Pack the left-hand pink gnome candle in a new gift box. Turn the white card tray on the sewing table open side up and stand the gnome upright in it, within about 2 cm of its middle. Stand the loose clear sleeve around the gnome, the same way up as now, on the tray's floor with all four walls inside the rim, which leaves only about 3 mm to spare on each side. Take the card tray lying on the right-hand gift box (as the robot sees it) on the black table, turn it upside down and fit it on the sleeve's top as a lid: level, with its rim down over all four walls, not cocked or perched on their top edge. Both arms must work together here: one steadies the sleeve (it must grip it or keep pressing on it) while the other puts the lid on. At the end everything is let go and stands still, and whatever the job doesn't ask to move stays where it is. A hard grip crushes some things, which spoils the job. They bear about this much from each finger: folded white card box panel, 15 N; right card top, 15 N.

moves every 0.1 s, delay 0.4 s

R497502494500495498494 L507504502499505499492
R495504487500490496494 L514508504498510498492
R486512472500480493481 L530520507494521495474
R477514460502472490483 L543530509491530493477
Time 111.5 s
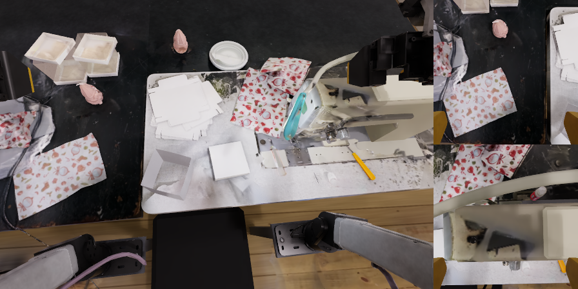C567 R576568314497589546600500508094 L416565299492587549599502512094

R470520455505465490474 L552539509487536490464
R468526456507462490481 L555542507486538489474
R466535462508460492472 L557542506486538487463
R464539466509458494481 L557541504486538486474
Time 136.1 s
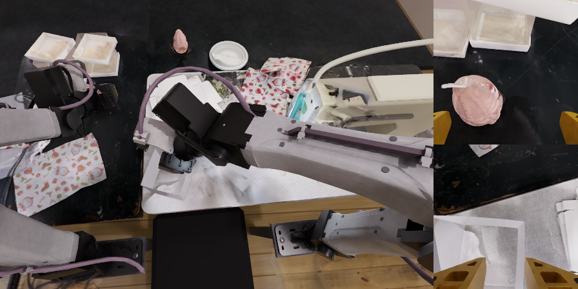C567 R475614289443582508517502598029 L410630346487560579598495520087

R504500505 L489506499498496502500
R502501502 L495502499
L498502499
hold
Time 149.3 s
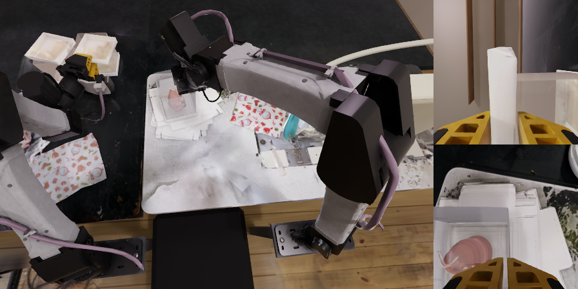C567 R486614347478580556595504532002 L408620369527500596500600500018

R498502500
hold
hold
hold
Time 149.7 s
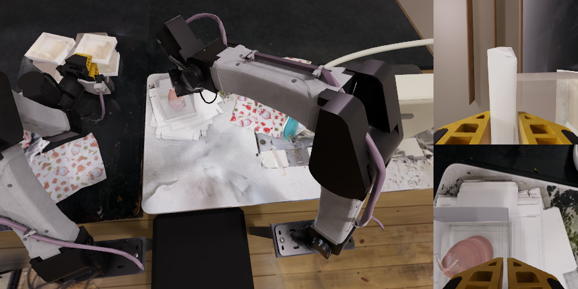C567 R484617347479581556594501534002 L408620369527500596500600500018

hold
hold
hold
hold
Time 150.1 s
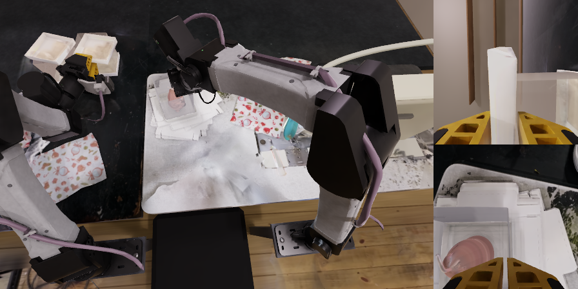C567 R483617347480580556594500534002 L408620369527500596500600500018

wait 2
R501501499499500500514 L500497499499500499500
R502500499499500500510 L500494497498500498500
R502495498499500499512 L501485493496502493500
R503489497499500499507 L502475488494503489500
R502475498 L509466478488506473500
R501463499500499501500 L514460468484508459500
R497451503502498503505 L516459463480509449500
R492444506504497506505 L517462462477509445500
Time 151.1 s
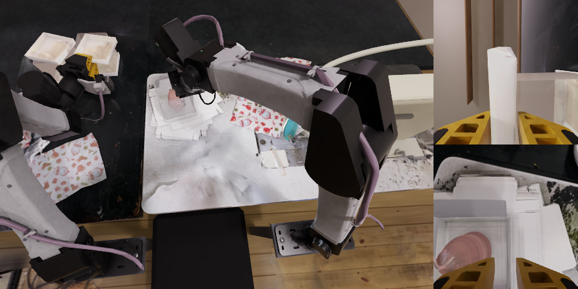C567 R484618346482582554594499534015 L408620369527501596500600499018

R488453506507490509519 L519469463474509443500
R486466502509483511517 L520474465473508443500
R493479487512467511527 L520479468471507444500
R504484473515455511520 L519483470469506444500
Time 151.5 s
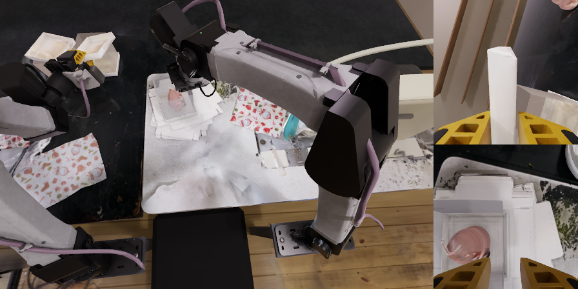C567 R485610346484584552594497534023 L411610362533507594537591480018

R516488465515449509529 L519484472468505445500
R520492461515447508520 L519484473467505446500
R515503464512454507522 L519485473466505447500
R510510468510460507513 L519485473466504447500
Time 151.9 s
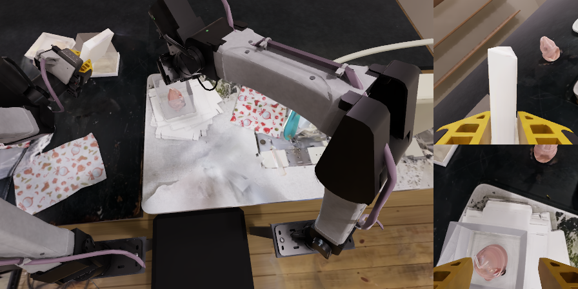C567 R479604347464574556586503551055 L416604354543512590575551458018

R500522479506474505506 L520486473465504449500
R494530489504486504500 L521489472463504450500
R489538494500493502500 L523491471461504453500
R491551493495496498500 L524490470461505456500
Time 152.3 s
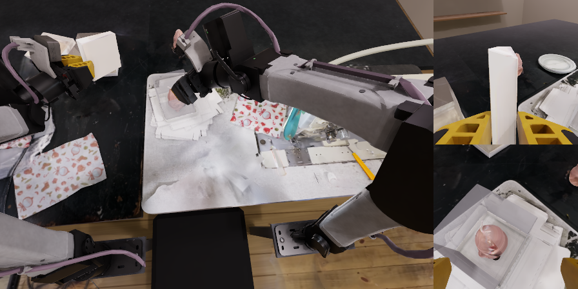C567 R486607341437564543557500582089 L421601348552516584586490449018

R494541491494497498495 L526487471462505459500
R494524490496497499495 L527482473463506462500
R497508491498497500495 L526477479467506466500
R499502492498498501495 L527472484473507470500
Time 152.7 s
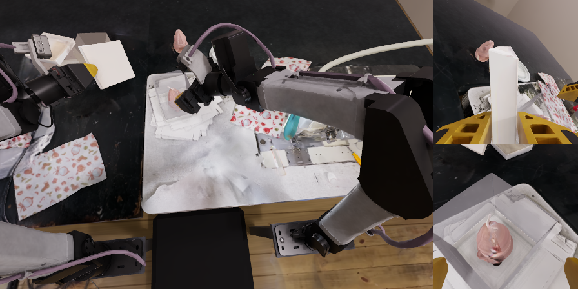C567 R484616341429559539545496589092 L427602342561521576566433465018

R500500493499498501495 L535477494483509479500
R500500493499498501495 L542484501491510487500
R500500493499498501495 L549493508498511494500
R500500493499498501495 L552502512500511498500
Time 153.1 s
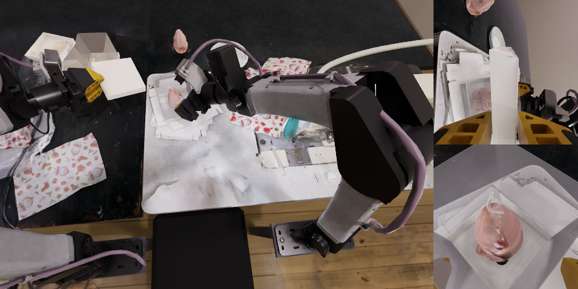C567 R482624340430562535544498590085 L433603335571526565533405502018

R500500494499498501495 L547509512497508499500
R500500494499498501495 L540509511496505499500
R500498496499499501495 L530504509497501499500
R500497498500499501495 L524502508497500498500
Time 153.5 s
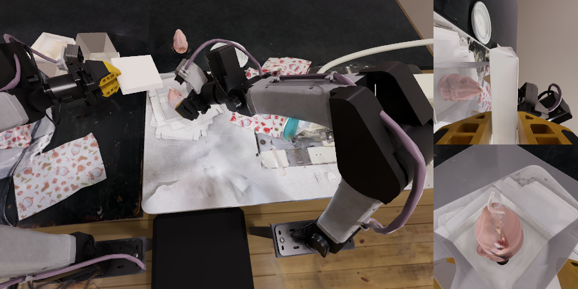C567 R482624340430562535544498590078 L446600337580522555523403505018

R499496499501500501495 L517502504496500498500
R500496500501500501495 L513504501495500498500
R500496500501500501495 L507502499496500499500
R500495501501500501495 L504500499
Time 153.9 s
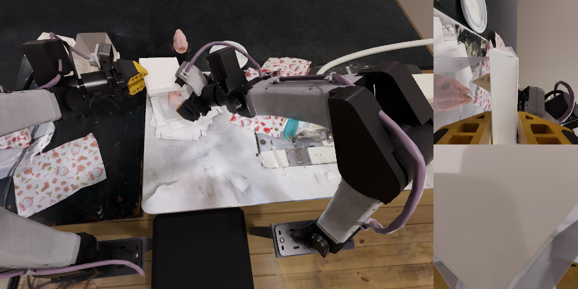C567 R482625338430563533543500590070 L460603341584522549524403503018

R500495501501500500495 L502499498
R500495501501500500495 L502499498
R500495501501500500495 L503499498
R500496501501500500495 L503499498
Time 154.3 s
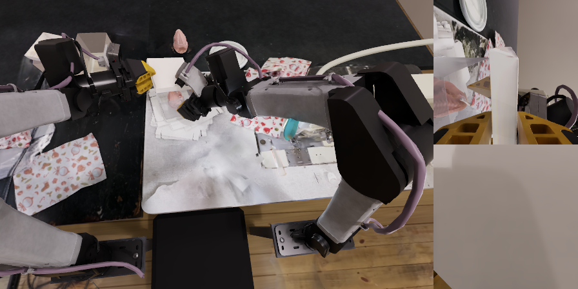C567 R482626338429563533542500591063 L463604342584523549523403506018

R500496501501500500495 L502498498
R500497501500500500495 L502498498
R500498501500500500495 L501497499
R500498502501500500495 L501497499
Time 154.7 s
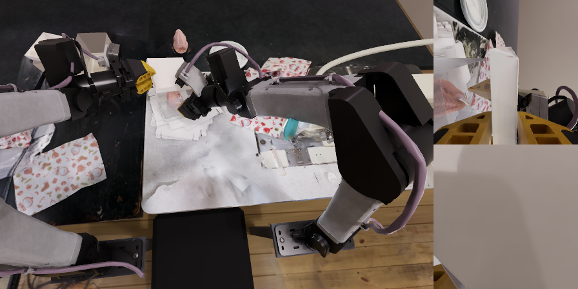C567 R482625338429562533542500591056 L463604342584524549523403507018

R499498502501500501495 L501497499
R499498502501500501495 L501497499
R499498502 L500497500
R499498502 L500497500
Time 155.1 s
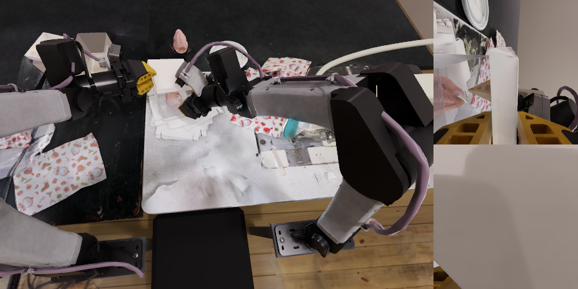C567 R482625338429563533542500591049 L464604341584524549523403508018

R500499502 L500497500
L500498499
L500498499
L500498499
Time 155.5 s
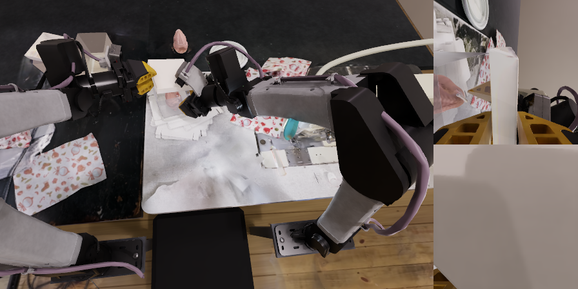C567 R482625338429562533542500591043 L464604341584524549523403508018

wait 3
L498500499500502499500
L497502499500503499500
L496505499500504500500
L496510500501503500500
L495514501
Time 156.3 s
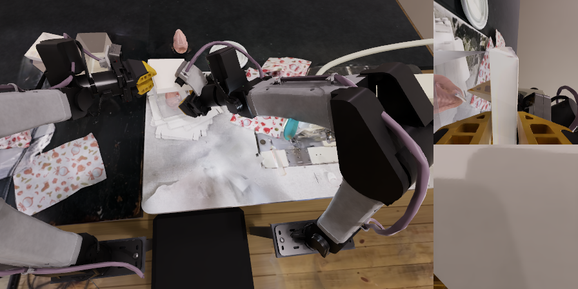C567 R482624338429562533542500591043 L464604341584524548523403508018

L494519502
L491521501
L488521500
R500500500500500499495 L486520498
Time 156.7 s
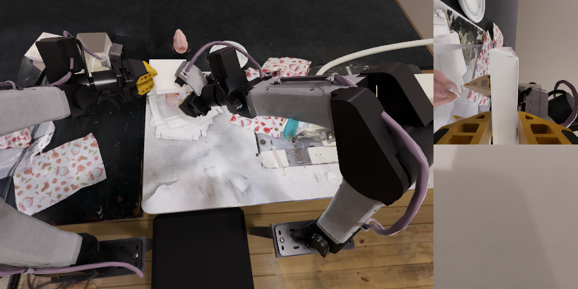C567 R482624338429562533542500591043 L465603340587523545522403507018

R500501499500500499495 L486520497
R500500500 L489521497
L491521497
L493520497497500499500
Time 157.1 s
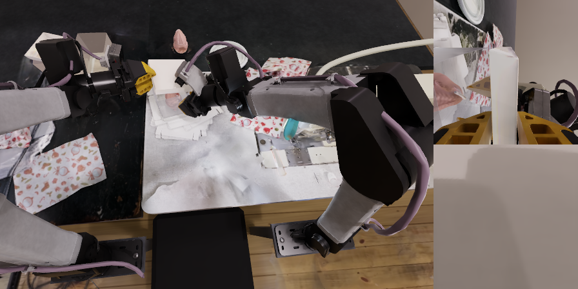C567 R482624338429562533542500591042 L463604341587522545522403505018

L494518497497500499500
L495518497496500500500
L496518498496499500500
R500499502 L495517499497499500500
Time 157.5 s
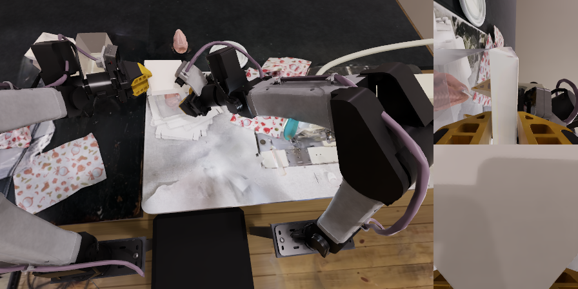C567 R482624338429562533542500591039 L461605341587521545522402504018

R500499502 L495517499
L496515498
L498510497498500500505
L498509497498499501505
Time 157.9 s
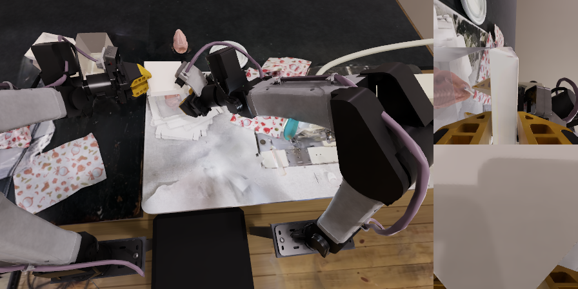C567 R482625338429562533542500591039 L461605340587521544521402505018

L497508498499499501505
L496505499
L495505499
L494506499
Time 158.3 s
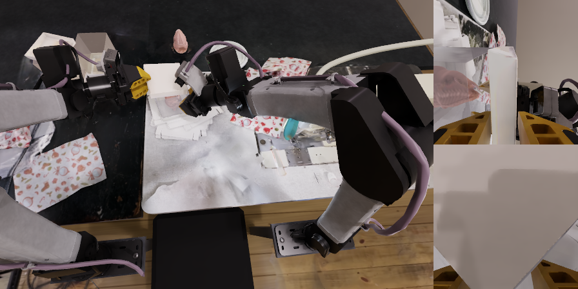C567 R482624338429562533542500591039 L460608340587522544521402506021

L492507497499500500516
L491507496498500500516
L493508496497500503519
L495509497496499505512
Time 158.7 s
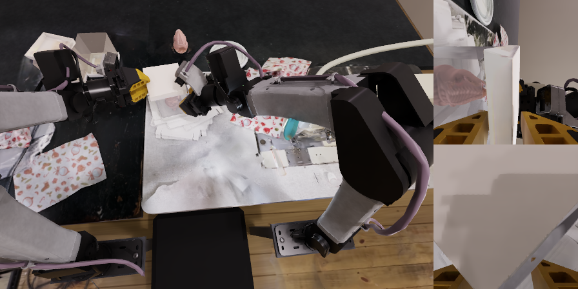C567 R482624338429562533542500591039 L458610340587522545522403506024

R500500500500500500495 L496507500498498509517
R500500500500500500495 L494505504499497511512
R500500500499500500495 L494501507501497511513
L494496511503497511507
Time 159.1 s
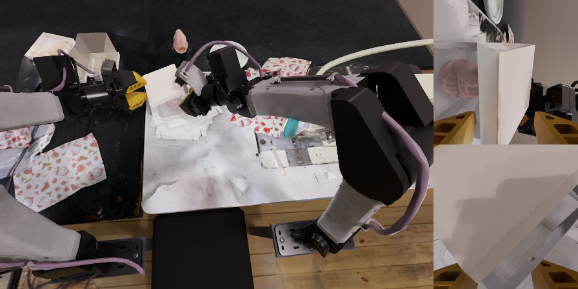C567 R482624338429562533542499591039 L456614337586526544522403513048

L495491511504498508500
L497488511505499506500
L499486510505499504500
L499485509505499503500
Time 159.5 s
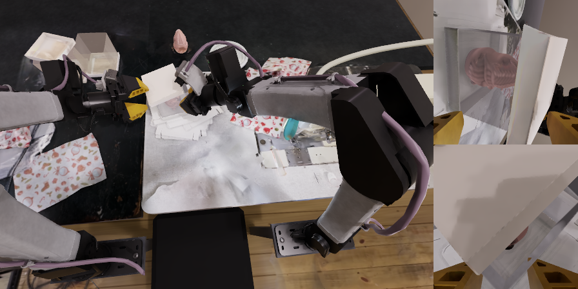C567 R482624338429562533542499591033 L455620335583536543529407522068

L500485508504500502500
L500485508504500502500
L500486507504500502500
L500489504504500501500
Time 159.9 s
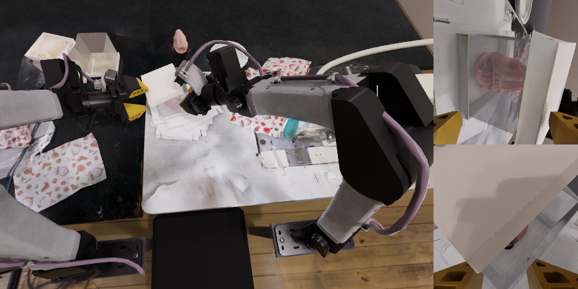C567 R482624338429562533542499591032 L454622335581539544532408523069

L500491502
L501494501
L501497501
hold
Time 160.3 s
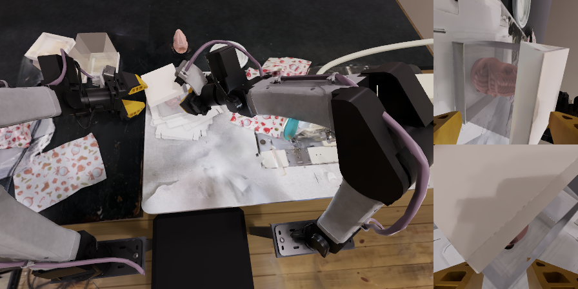C567 R482624338429563533542499591032 L453620337580540545534408521069

hold
hold
L494499499500500500495
L487499498500500500495
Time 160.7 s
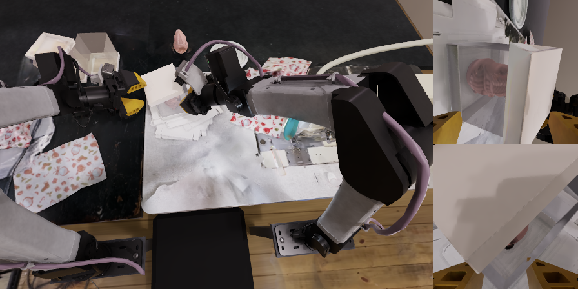C567 R482624338429563533542499591032 L453618337580539546534408520069

L488507498500500500495
L489515498501500500495
L497519498
L502522498
L506523496495501497500
L509524494493501497500
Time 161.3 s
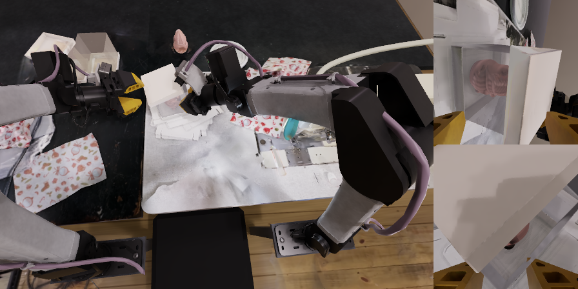C567 R482624338429562533542500591032 L451618337579540546535408519063

R500501500500500500495 L511522493492500497500
R500501500500500500495 L512522493491500497500
L510524492490500497500
L508523492490499497500
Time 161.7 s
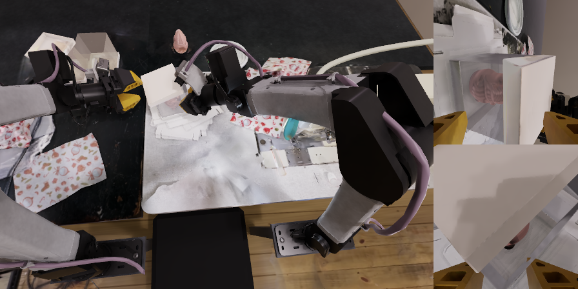C567 R482624338429562533542500591032 L450617340579538549537408513060

L505524492490499498500
L504525491490499498500
L503525491490499498500
L503525491491499498500
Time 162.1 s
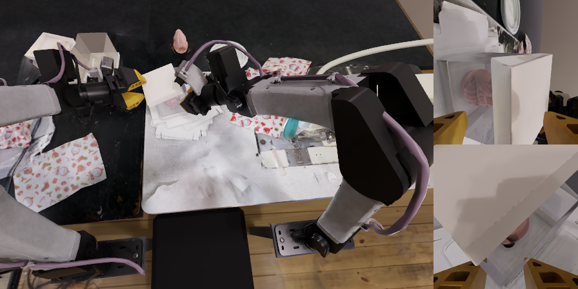C567 R482624338429562533542500591028 L453617340580537548536407511060

L502525491491499498500
L502525490491499498500
L502521492492499498500
L502512496495500499500
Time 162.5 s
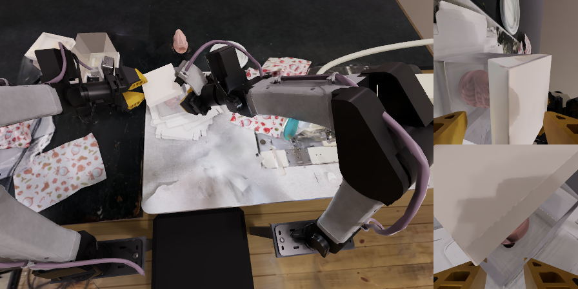C567 R482624338429562533542500591028 L454617341580537548536407512060

L501507498
L501506498
L501506498
L500501499
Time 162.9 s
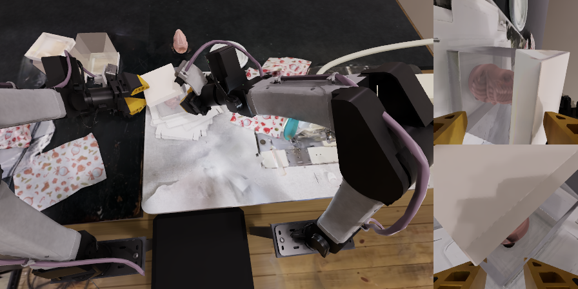C567 R482624338429562533542500591028 L454621339580538547534408517060

L500496499
L499492499
L499487500
L495485500
L492484500503500502500
L485486499505500502500
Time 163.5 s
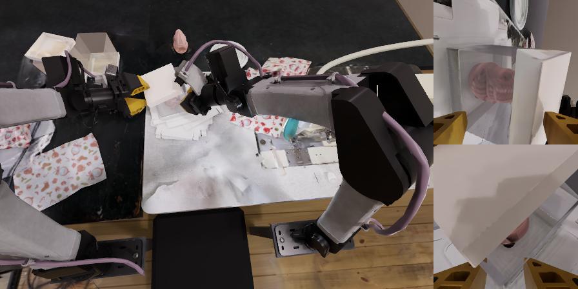C567 R482624338429562533542500591027 L454621338580538546533408519060

L479487498506500503500
L477489499507500503500
L477489503510500503500
L482491505511501502500
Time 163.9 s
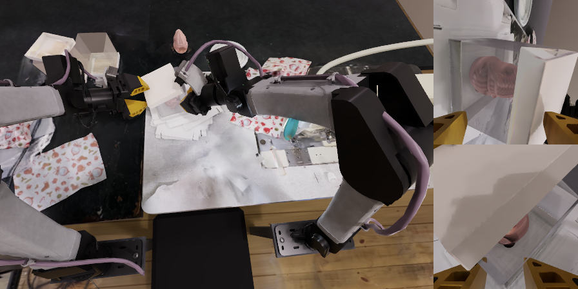C567 R482624338429562533542500591027 L454621337581540543532408524060

L487494506509501501500
L493497506508501501500
L496497506507501500500
L497495505507501500500
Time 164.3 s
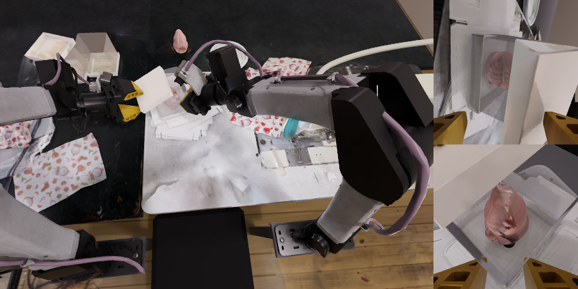C567 R482624338429562533542500591027 L450623334580542543533409526060

L499496503505501499500
L498495502504501499500
L498493502504501499500
L497491502504500499500
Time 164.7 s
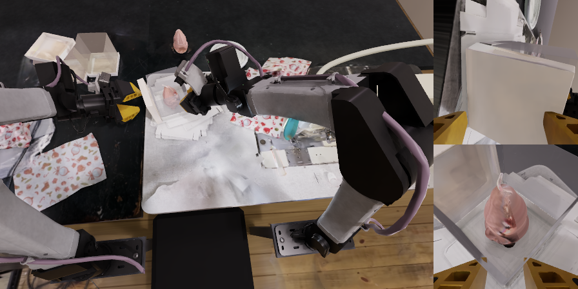C567 R482624338429562533542500591027 L448625335579542544535409524060

L497490502504500499500
L497491502504500499500
L497490502504500499500
L498491501504501499500
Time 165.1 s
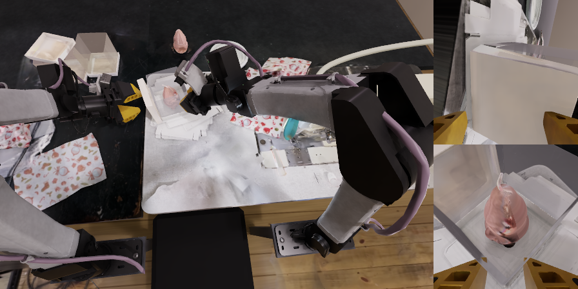C567 R482624338429562533542500591027 L448627335579542544535409523060

L499491500503501499500
L499492501
L498493501
L498494501
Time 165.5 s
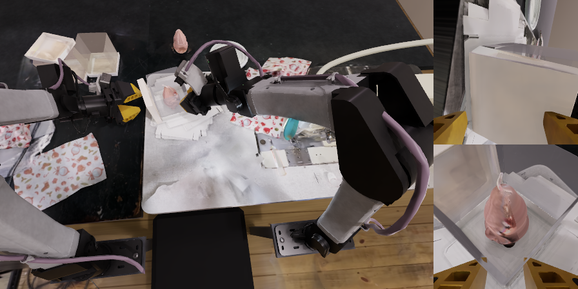C567 R482624338429562533542500591027 L448627336579541545535409522060

L498494502
L499495501
L499495501
L499496501
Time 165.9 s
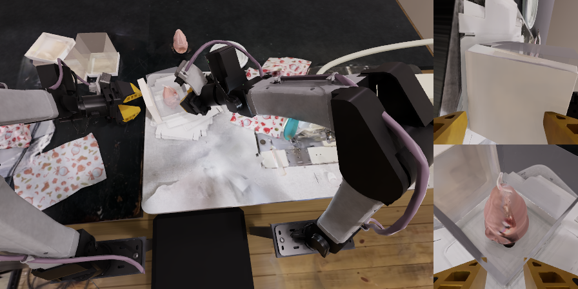C567 R482624338429562533542500591027 L448626335580540544534408521060

L500498501
hold
hold
L495501497
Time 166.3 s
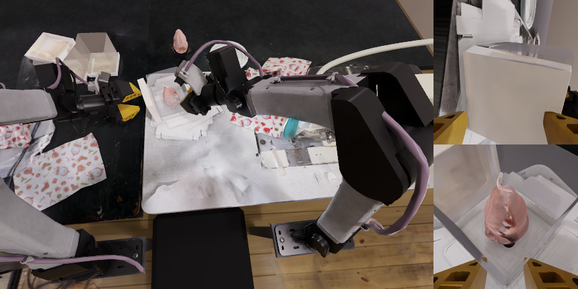C567 R482624338429562533542500591027 L448625336580539545534408520060

L490502494499501501500
L483503491499499508500
L478501492502499515500
L479497492505497527495
L481495491506495537495
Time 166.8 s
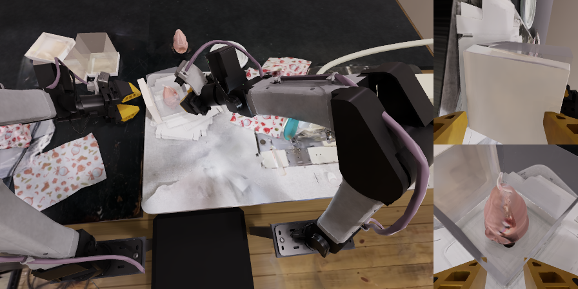C567 R482624338429562533542500591027 L447625334580540544534408521060

L487496486505493542495
L491503479502490542495
L497509476502488541495
L496510476503485540495
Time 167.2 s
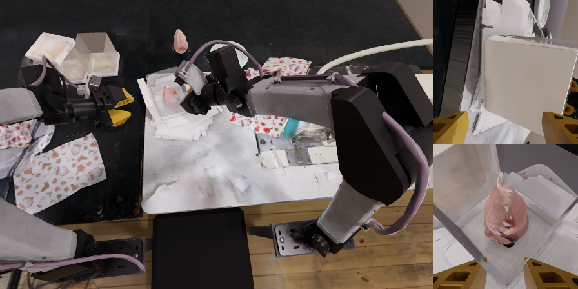C567 R482624338429562533542500591027 L442624330573551546546414522057

L497507476506481539495
L496505476508478537495
L498504478511476535495
L498502482514473534495
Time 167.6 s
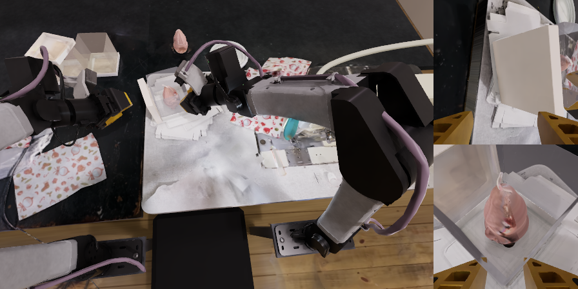C567 R482624338429562533542500591027 L443618324546569556576437517050

L502501486517472531500
L503499489520471529500
L505501493521473526500
L506505495520475524500
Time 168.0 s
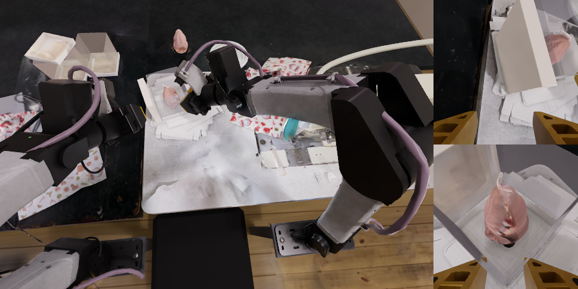C567 R482624338429562533542500591027 L449616316519572567591461516043

L501512502515479521500
L496513508512484517500
L491513514508487513500
L492514516505491511500
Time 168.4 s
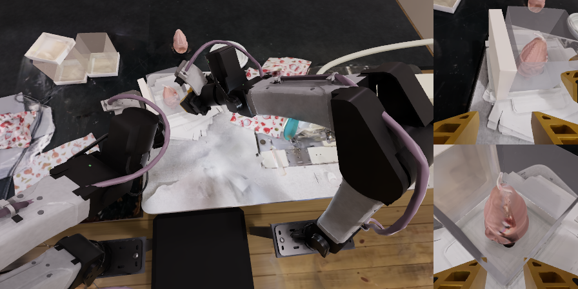C567 R482624338429562533542500591027 L461614313493557582596481522041

L492513513502493510500
L493510510501494508500
L492505507501494506500
L494501505502495505500
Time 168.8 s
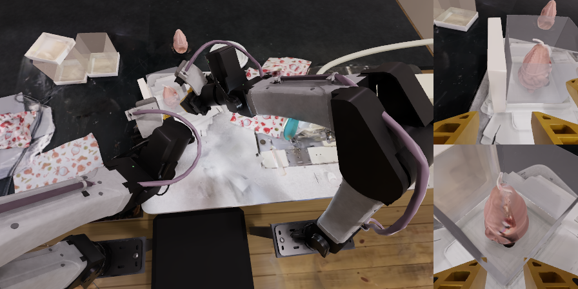C567 R482624338429562533542500591027 L464618317474542587594492532041

L494500504502495504500
L495500503502495504500
L495501503501495503500
L495501503501495503500
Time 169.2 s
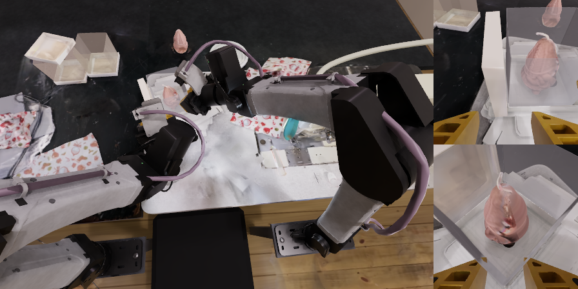C567 R482624338429562533542500591027 L464622319471542586594496533041

L495501502501496503500
L496501500501497502500
L497500500
hold
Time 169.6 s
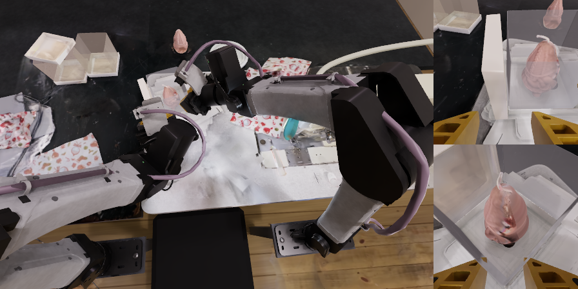C567 R482624338429562533542500591027 L464621320470541586594497534041

hold
hold
hold
L499502504500499498500
